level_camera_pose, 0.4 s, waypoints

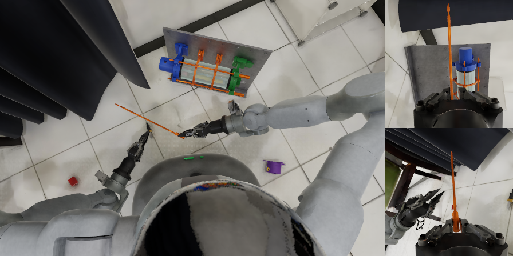R -44 959 152, -92 37 -15, 26 84 47, 12. L -172 950 157, 45 21 87, 7 -98 20, 14. Camera 1268, 0 98 18, 100 0 0
R489740288408537485526584547012 L457737289545521587507402520014

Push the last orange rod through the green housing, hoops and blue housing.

R510744291411546493526561575000 L454737283544522587508403521015
